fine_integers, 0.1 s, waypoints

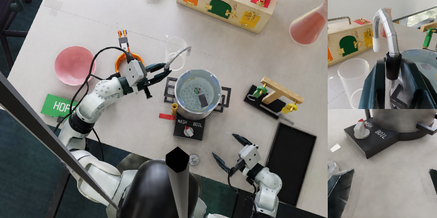R 219 -126 40, 36 86 -36, 90 -43 -11, 82. L 329 117 193, 73 -68 -7, -69 -73 0, 16. Camera 87 24 936, 18 7 -98, 38 -92 0
21857,-12647,3965,-18566,-10789,-11747,8240,32884,11736,19333,18484,-7305,17221,1585

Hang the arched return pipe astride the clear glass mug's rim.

21854,-12644,3969,-18563,-10790,-11745,8240,36457,14882,18363,18951,-6834,17779,0
